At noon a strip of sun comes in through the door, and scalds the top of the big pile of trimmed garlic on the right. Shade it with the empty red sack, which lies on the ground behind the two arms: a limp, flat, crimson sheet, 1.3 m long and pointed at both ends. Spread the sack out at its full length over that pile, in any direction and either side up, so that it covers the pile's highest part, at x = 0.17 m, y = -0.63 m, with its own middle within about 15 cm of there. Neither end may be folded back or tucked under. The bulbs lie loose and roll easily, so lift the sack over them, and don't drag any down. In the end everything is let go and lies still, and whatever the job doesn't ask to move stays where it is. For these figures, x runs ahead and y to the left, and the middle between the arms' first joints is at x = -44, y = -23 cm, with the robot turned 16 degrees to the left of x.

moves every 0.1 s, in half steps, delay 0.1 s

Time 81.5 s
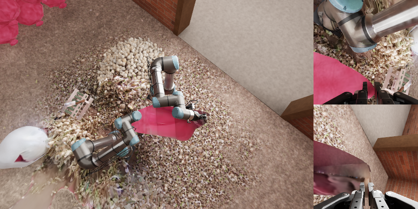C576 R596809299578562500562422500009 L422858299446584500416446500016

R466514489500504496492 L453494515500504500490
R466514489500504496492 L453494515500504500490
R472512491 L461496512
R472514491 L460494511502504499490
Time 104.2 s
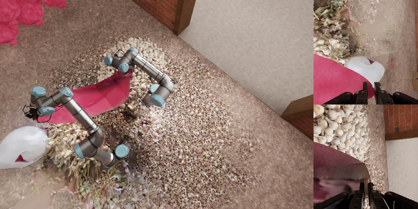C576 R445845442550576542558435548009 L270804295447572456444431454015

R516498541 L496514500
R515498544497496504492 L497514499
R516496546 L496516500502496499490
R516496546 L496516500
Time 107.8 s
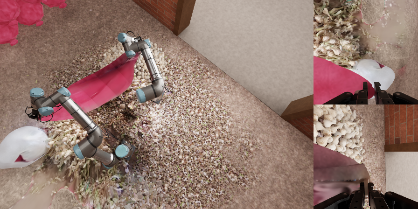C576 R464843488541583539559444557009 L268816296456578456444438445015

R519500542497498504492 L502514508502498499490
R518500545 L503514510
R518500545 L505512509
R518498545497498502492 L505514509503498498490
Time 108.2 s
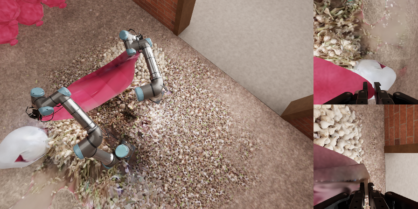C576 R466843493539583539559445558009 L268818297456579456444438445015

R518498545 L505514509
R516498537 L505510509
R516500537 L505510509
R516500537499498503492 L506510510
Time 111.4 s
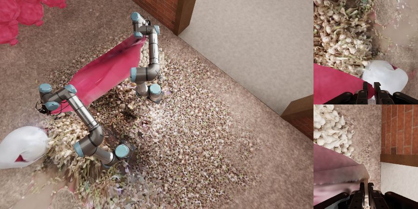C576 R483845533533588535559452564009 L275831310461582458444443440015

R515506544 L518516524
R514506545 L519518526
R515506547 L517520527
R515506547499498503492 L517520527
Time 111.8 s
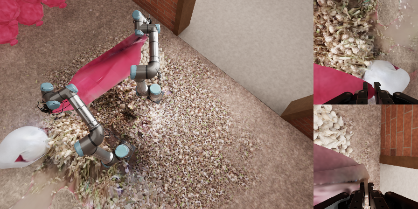C576 R484846538532588535559452565009 L277833313461582458445443439015

R515506547 L517522527
R512506539 L515518523499498498490
R512506537 L516518525
R511508540498498501492 L518518524
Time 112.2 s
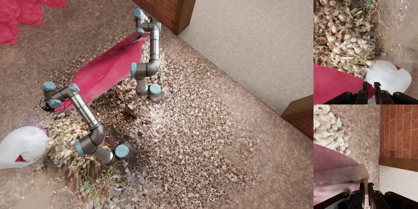C576 R486847544531588535559453565009 L280835316462582458445443439015

R512508542 L520518528
R511508544 L521520529
R512508546498498501492 L521522529
R512508546 L522522531500498500490
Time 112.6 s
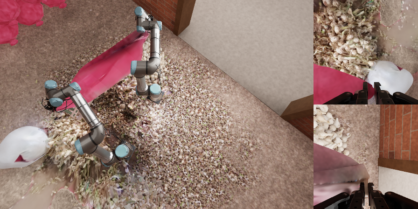C576 R488848549531589535559454566009 L282837319462582458445443439015

R512508546 L522522531
R512508546499498503492 L522522531
R510508538 L519518526
R511508540 L519520526
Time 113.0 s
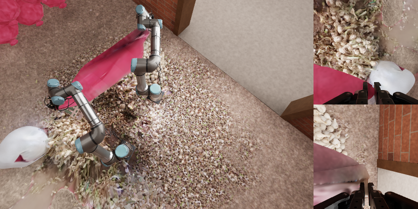C576 R489849554530589534559454567009 L284839322463582457445443438015

R511508540 L520520528
R512510542498498501492 L522522531500498500490
R511510544 L523522533
R512510546 L524522535
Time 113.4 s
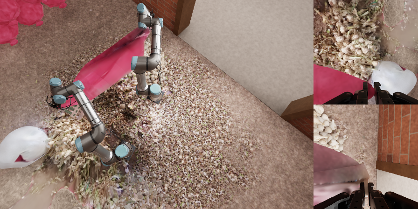C576 R490850559530589534559455567009 L286841325463582457446443438015

R512510546 L526522534
R512512546498498501492 L526524534
R512512546 L526524534500498500490
R510510538 L523520529
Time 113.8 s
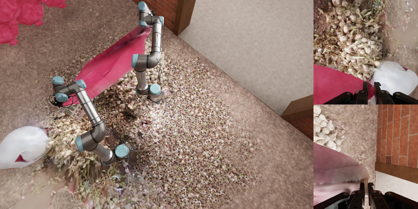C576 R492852564529589534558455568009 L289844329463582457446443438015

R508510539499498503492 L523520529
R508510539 L524520530
R509510541 L525522532
R510512543498498501492 L527524536498498501490
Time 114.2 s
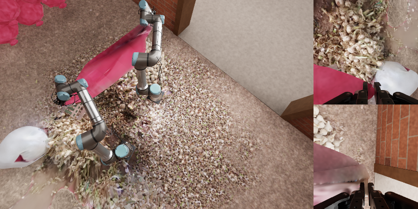C576 R493853570528590534558456568009 L292846333463582457447443437015

R511512544 L527524536
R509512545 L528524537
R510512547497498502492 L528524537
R510514547 L528524537500498500490
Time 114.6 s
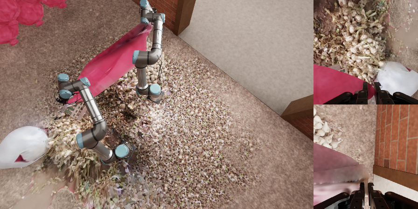C576 R495854575528590533558456569009 L295848337463582456447443437015

R507510537 L524518530
R509512536 L524520530
R509512536 L524520530
R508514539499498503492 L525522532500498500490
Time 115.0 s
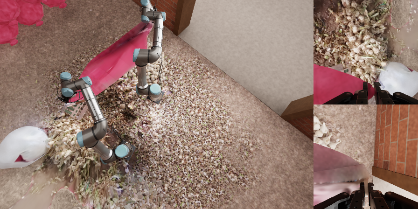C576 R496856580527591533558457570009 L298851341463582456448443437015

R509514541 L526524534
R507516542 L527524536
R508516544 L527524536
R508516544498498501492 L528524537500498500490
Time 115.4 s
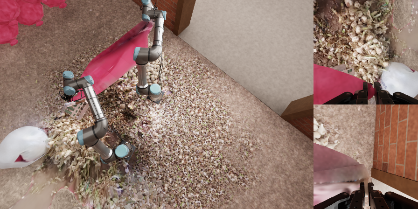C576 R497857585526591533558458570009 L301853344464582456448443436015

R508516544 L527524536
R508514535 L524520530
R506516531497498502492 L519524526
R505520525 L516526521
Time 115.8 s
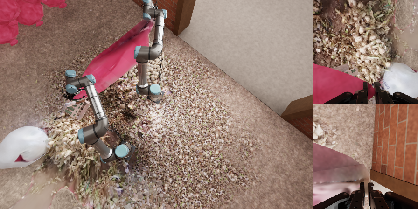C576 R498859590526591532557459571009 L304856348464582456449443436015

R504522520496498505492 L512528518
R504524519 L511530516
R504522516 L511530515
R503522514497500504492 L510528513
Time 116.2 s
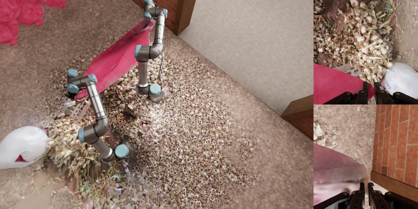C576 R499862592525592531557460572009 L305859351464582456449443436015

R502520512 L509526511499498498490
R502518512497500502492 L508524510
R501516511 L508522510
R500514509 L507520508
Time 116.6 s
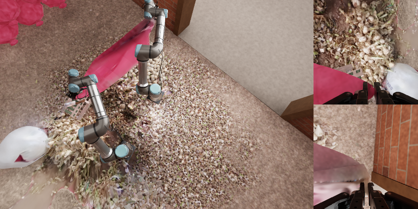C576 R499865594524592530558462572009 L306862352465582455449443436015

R500512509497500502492 L507518508
R499512507 L507516508
R499510507 L506514506
R501510506 L506514506502500499490
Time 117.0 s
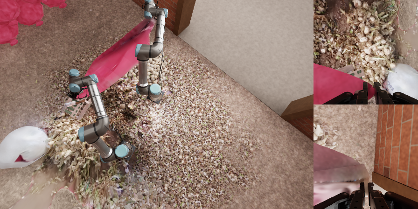C576 R499866595523593529558463573009 L307864353465582455449443436015

R501510506499498503492 L506512506
R500508504 L506512506
R500508504 L505510504
R500506504 L505508504
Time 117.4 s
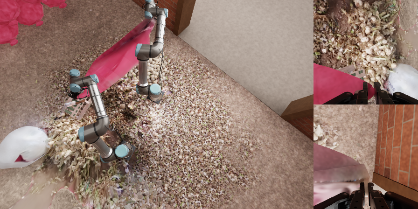C576 R500867596523593529558463573009 L307866353465582455449443435015

R500508504498500501492 L505508504
R500508504 L505506504
R500508504 L505506504
R500506504 L504506503
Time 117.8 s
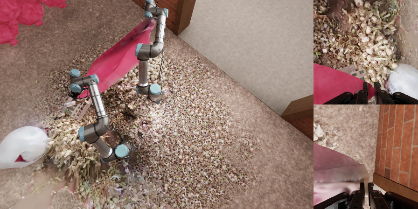C576 R500868596522593528558464573009 L308866354465582455449443435015

R500506504 L504508503
R500506504 L504508503
R500506504498500501492 L505508504
R499504503 L502504503
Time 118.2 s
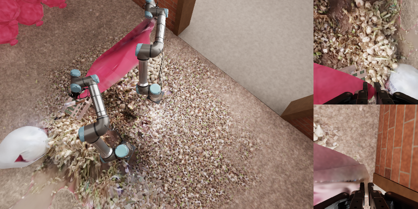C576 R500869597522593528558464573009 L308867354465582455449443435015

L502502503
hold
hold
hold
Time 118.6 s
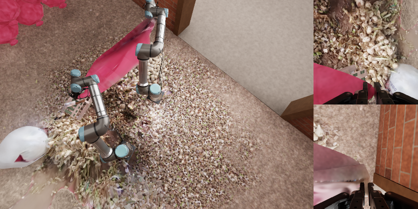C576 R500869597522594528558465574009 L308868354465582455449443435015

hold
hold
hold
hold
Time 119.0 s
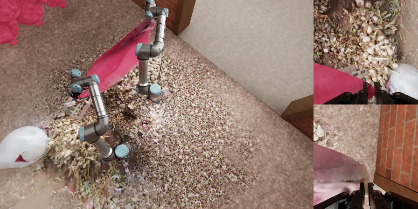C576 R500869597522594527558465574009 L308868354465583456449444435015

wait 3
R504512500499500503492 L503512496
R508522498496500505492 L506524494502500499490
R511532496494500506492 L509534491
R513540495492500507492 L510538490503500498490
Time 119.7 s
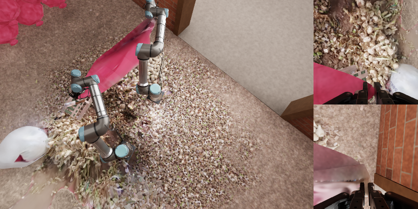C576 R500870597521594527558466574009 L308869354465583455449444435015

R512546493492500507492 L512542489
R512546493492500507492 L512544489505500497490
R512548493492500507492 L512544489
R511542496493500504492 L510538490
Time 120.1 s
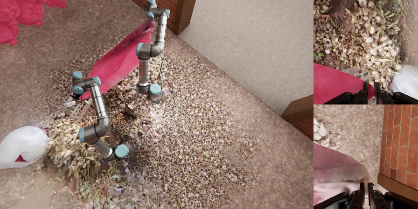C576 R502875596518595524559470575009 L310875353466584457448445434015

R511542499491500505492 L509538491
R509544500491500505492 L504540491503500498490
R509546500492500507492 L502542492
R507546501492500507492 L502544492503500496490
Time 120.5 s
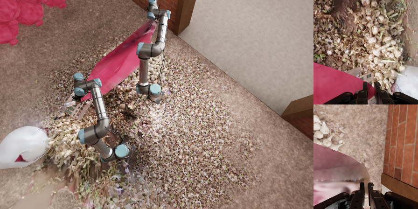C576 R503880596517596521560473575009 L311880352467584458448446434015

R508548502492500507492 L501546490503500496490
R507550501490500508492 L500546491504500495490
R507552501490498508492 L500546491
R507544501492498507492 L500540491
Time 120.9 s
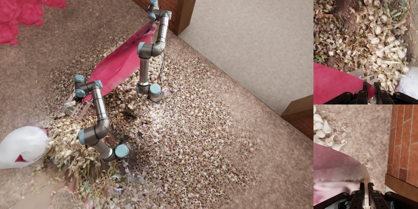C576 R504885596514597518561477576009 L311885352468585459447448433015

R506542503492498507492 L498540492
R505542504492500507492 L497540490503500498490
R505544504492500507492 L495542491
R505546504492500507492 L495544491505500497490
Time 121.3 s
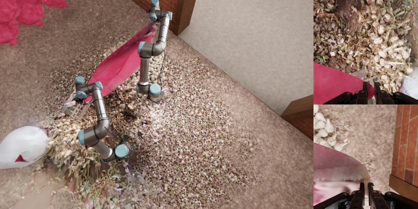C576 R505891597511598515561482577009 L311891351469586460446449433015

R505548504490500508492 L495546491
R505550504490500508492 L495546491
R503550505490500508492 L495546491505500497490
R503544505491500505492 L496540493
